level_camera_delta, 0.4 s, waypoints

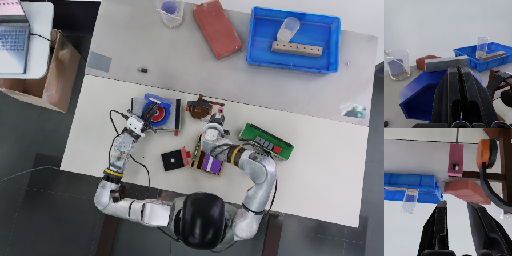R 97 1160 240, 23 70 68, -97 10 23, 18. L -121 1107 261, 61 -9 79, 79 -1 -61, 0. Camera 1333, 0 99 16, 100 0 0

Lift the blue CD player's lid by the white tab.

R500500500500500500501 L504495512500500501500
